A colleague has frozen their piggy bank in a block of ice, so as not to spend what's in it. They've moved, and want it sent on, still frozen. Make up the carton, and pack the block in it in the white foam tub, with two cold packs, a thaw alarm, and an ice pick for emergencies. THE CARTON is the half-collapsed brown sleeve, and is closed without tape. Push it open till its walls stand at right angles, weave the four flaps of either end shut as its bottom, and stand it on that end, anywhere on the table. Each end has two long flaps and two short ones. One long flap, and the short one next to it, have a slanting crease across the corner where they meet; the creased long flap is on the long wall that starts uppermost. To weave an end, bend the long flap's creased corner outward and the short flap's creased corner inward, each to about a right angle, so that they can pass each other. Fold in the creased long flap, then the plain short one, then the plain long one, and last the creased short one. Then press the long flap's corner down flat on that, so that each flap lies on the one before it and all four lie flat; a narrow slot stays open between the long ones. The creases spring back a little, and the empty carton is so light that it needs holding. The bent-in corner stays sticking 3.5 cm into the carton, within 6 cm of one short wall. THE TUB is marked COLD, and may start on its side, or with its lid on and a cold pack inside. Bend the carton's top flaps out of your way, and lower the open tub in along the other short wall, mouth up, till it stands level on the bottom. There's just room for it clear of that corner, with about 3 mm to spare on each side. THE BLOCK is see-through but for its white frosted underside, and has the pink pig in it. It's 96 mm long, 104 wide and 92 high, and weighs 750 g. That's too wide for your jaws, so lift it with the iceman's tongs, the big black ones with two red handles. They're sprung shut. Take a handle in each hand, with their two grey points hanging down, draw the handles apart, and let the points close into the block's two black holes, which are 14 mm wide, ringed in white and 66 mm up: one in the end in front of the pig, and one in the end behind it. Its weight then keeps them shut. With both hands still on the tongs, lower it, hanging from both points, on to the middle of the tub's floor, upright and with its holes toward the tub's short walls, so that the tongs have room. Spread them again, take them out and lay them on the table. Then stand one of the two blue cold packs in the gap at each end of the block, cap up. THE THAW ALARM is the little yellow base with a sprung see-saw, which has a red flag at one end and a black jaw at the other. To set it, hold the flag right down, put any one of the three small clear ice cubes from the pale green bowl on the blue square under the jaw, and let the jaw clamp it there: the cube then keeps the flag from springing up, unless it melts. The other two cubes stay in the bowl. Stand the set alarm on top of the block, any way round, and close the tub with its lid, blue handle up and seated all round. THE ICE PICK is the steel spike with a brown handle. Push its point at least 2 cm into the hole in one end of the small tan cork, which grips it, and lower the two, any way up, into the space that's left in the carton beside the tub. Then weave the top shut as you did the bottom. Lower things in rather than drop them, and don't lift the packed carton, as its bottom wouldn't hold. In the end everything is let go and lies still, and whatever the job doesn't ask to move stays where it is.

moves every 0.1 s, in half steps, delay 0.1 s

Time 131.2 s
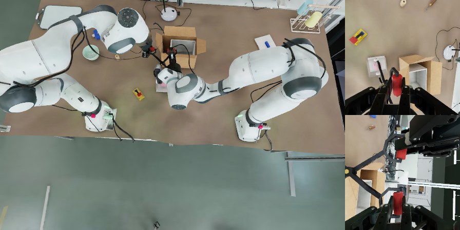C575 R505709396490518598492402517021e616637326 L476710398509594533511466593022e367637314

R503502501 L485506501504498498490
R509510500500500509490 L478514500503498492490
R517516498501500515490 L470520499503496487490
R524524494500500522490 L460528496500494482490
R530528494502500526490 L449532492497492477490
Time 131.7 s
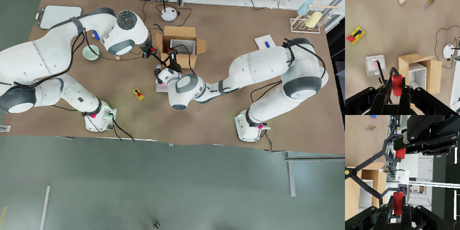C575 R506711396490519598496402519021e616637325 L476713399513593534510464593022e365638313

R532528493502500526490 L444534491496490475490e437532447
R532526493504500525490 L444530491497492477490e437532447
R529522494504500521490 L444526492499492480490
R523514497505500515490 L451516496499494489490
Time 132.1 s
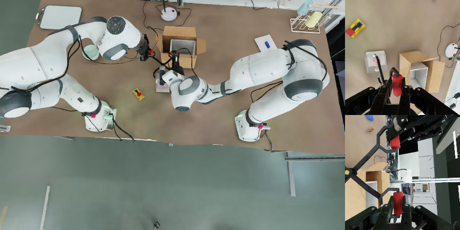C575 R509715395489519598506402520021e617637324 L473718398524591533502465594022e360640309

R522514500504498512490 L452514498498496492490
R522514500505498511490 L453514497496496493490
R525516501505498511490 L454516499496496493490
R525518501507500510490 L454518499498496492490
